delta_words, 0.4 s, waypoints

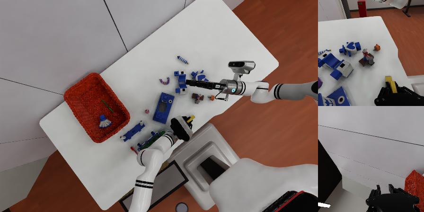R 116 559 136, -95 -30 3, -27 89 35, 27. L 150 787 4, 58 71 41, 57 1 -82, 12. Camera 825, 0 100 9, 100 0 0

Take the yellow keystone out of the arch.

R right 0 tipaway 0 close 1 L down 2 tipaway 0 open 17
